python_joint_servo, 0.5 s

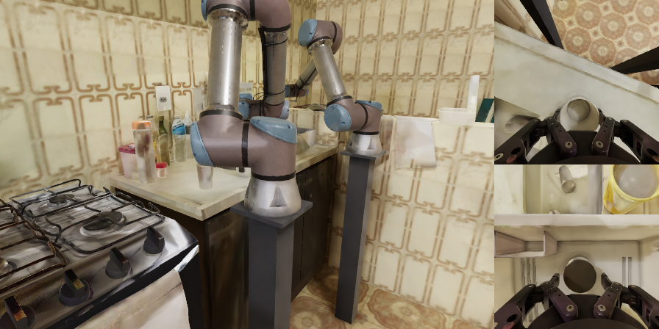R joints 65 -58 101 -133 -90 66, 609 -518 206, -1 0 -100, 100 -1 -1, 87. L joints 32 -64 121 -148 -90 -80, 376 31 164, 0 0 -100, -38 93 0, 77. Camera -404 1016 546, 59 -76 -28, -79 -61 0
right.servo_j([1.142, -1.015, 1.767, -2.316, -1.563, 1.159])
right.gripper.move(0.087)
left.servo_j([0.554, -1.111, 2.116, -2.576, -1.577, -1.391])
left.gripper.move(0.077)

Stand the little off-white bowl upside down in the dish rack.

right.servo_j([1.092, -1.081, 1.707, -2.083, -1.421, 1.082])
right.gripper.move(0.088)
left.servo_j([0.551, -1.221, 2.108, -2.515, -1.588, -1.395])
left.gripper.move(0.037)
